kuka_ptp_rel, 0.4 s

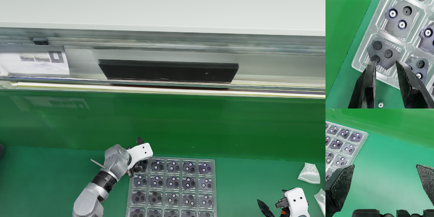R joints -3 -44 -48 -38 -3 81 84, 229 -273 156, 72 35 -60, 38 -92 -8, 82. L joints -71 48 -61 27 -24 43 -58, 351 136 31, 14 -33 -93, -90 -43 2, 25. Camera 28 36 1013, 50 3 -87, 4 -100 -1

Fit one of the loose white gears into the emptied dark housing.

L: PTP_REL {A1 7.45, A2 12.60, A3 1.16, A4 -1.11, A5 -0.46, A6 -12.87, A7 -3.15}
L: GRIP(26.4)
